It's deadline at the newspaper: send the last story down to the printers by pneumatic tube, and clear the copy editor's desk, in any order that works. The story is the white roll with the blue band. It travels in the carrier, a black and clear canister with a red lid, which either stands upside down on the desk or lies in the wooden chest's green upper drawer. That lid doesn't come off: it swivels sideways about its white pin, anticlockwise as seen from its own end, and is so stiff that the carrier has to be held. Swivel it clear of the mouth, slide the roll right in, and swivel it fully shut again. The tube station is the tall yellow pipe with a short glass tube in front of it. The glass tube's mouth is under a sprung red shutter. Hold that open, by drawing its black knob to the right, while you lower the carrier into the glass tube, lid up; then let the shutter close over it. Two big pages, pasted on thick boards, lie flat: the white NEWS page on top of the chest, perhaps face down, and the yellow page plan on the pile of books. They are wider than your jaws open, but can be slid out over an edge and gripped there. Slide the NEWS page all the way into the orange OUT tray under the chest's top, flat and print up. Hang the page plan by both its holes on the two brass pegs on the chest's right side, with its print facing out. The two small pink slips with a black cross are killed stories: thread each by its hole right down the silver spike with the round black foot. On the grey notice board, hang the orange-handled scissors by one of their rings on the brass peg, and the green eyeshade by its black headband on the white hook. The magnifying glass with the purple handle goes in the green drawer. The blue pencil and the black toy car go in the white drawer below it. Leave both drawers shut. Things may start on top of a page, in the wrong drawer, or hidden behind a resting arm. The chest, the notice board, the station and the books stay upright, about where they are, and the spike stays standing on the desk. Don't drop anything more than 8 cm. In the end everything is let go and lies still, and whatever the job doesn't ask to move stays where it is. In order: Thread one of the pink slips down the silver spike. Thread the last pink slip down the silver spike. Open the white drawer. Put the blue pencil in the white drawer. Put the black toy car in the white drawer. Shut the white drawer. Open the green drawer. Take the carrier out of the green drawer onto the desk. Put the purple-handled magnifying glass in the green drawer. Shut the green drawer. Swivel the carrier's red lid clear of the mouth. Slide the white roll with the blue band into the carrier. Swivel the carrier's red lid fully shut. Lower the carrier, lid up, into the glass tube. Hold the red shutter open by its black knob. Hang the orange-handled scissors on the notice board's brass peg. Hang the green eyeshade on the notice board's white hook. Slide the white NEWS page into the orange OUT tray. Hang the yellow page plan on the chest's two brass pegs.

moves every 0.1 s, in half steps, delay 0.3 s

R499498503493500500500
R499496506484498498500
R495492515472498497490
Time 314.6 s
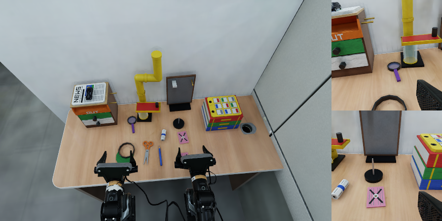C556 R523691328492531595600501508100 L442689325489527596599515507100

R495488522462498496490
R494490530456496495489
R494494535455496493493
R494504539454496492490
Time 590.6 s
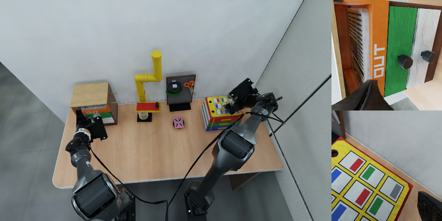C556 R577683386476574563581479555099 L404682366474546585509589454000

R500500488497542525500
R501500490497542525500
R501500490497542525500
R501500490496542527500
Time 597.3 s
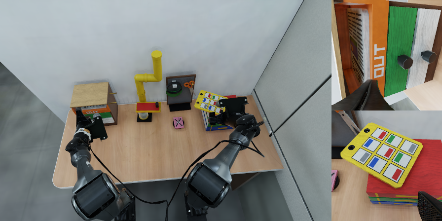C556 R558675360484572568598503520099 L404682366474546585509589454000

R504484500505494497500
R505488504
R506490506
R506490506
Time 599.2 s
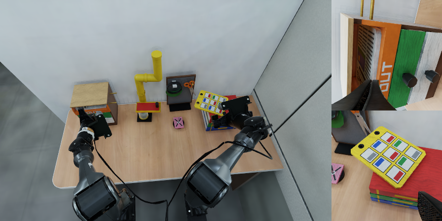C556 R558672359481570569596500527099 L414679369483542589526589463006

L585494509511504447505
L584494508508504447500
L581494507508504447505
L580496505507504448500
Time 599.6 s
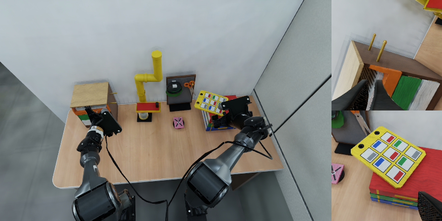C556 R558672359481570569596500527099 L428677371495537593548582470013

L577496505506504446506
L574494504504504447500
L573494503501506447505
L570494502501506447500
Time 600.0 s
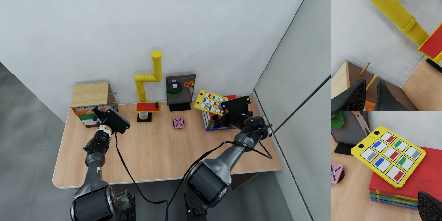C556 R558672359481570569596500527099 L438675373505533594566570472019

L570496502498506446505
L570498502497506447500
L569500503494506447505
L566504503492506448500
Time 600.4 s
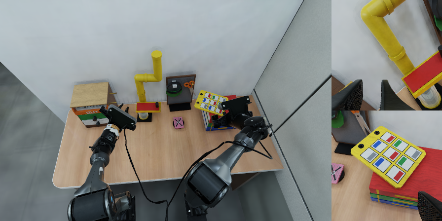C556 R558672359481570569596500527099 L451672374518527595584546471026

L564506504491506449506
L563506505490506447500
L563508505488506448505
L561506506486506449500
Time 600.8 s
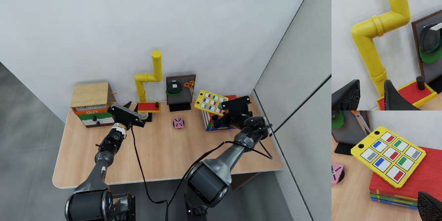C556 R558672359481570569596500527099 L460671375526523594592524468032

L562506507486506449505
L562504507486506449500
L561500510487504451506
L563498512486504452500
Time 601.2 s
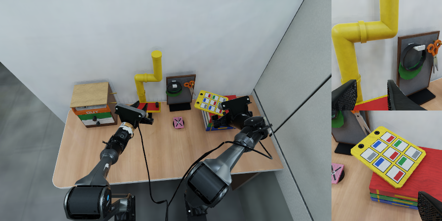C556 R558672359481570569596500527099 L472672376536520591593492465038

L563500512484504453505
L563504512483504452500
L564506514481504453500
L565508513481504453500
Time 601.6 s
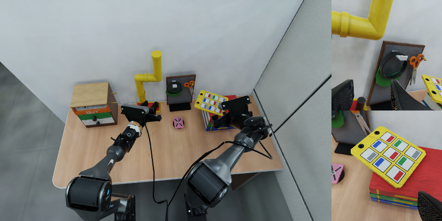C556 R558672359481570569596500527099 L482672377542517589587465466045

L568512513480504454500
L568514513480504454500
L570518512478504455500
L571520511478504455500
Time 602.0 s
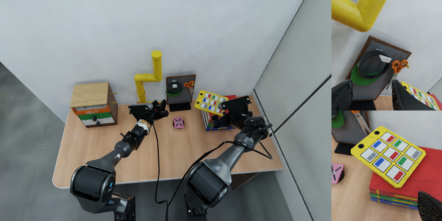C556 R558672359481570569596500527099 L491673379547516587576443469046

L574526512476502456500
L576530510476502459500
L576534508474500460500
L578538507475500461500
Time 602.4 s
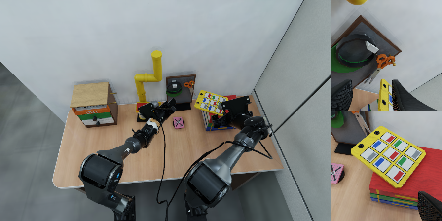C556 R558672359481570569596500527099 L503677381552514584558422477046

L577542505476500463500
L576546503474500464500
L575548499475500466500
L569546496477498472500
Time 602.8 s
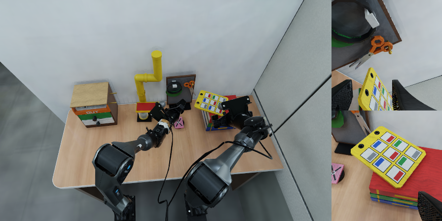C556 R558672359481570569596500527099 L516683382555515582539408490046

L549534495485498481500
L540530496487498484500
L534528497490498488500
L533526495490500488500
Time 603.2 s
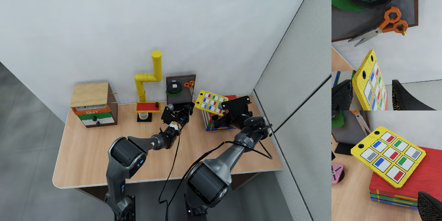C556 R558672359481570569596500527099 L527690381556516581523403504046

L530524495492500491500
L526520495495500492500
L523518495497500495500
L520516494497500495500
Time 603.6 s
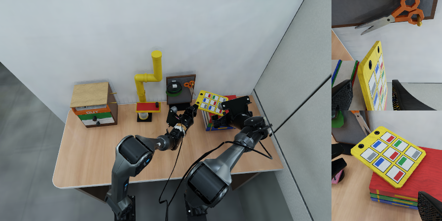C556 R558672359481570569596500527099 L532694381557517581515402510046

L517516494
L517516494495500496500
L517516494
L514512496
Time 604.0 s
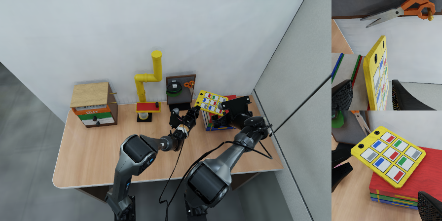C556 R558672359481570569596500527099 L535696380557517580512402513046

L509510496
L507508496
L505506497
L505506497
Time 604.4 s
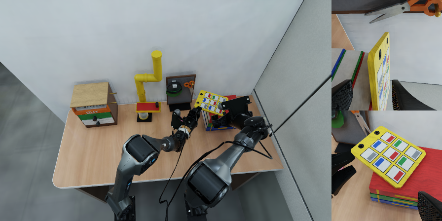C556 R558672359481570569596500527099 L536697380557517580510402514046

L505504497
L503502498
hold
hold
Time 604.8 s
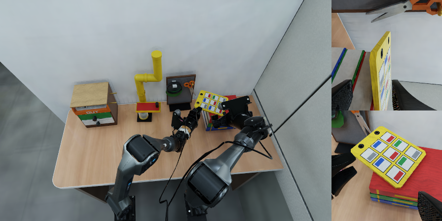C556 R558672359481570569596500527099 L536698380557518580510402515046

hold
L505498508505500497500
L511496517508500495500
L516494525510500493500
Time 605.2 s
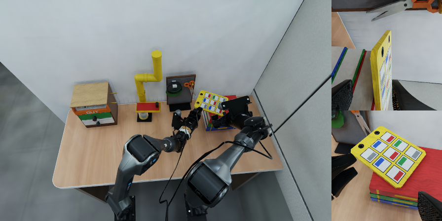C556 R558672359481570569596500527099 L537698380557518580511402514046

L516494528510502493500
L515494526508502495500
L510496520507502496500
L506496520
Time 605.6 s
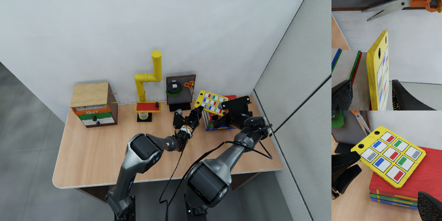C556 R558672359481570569596500527099 L540698383558512581508401509046

L505496518
L505496518
L504500517
L503500512
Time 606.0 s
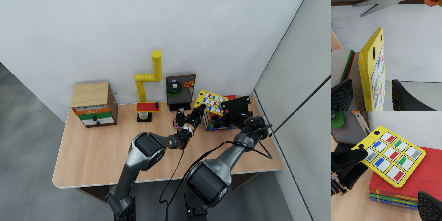C556 R558672359481570569596500527099 L542697386558508581506400506046

L501502509
L498502508497500502460
L497504507497500502460
L496506505497500502469
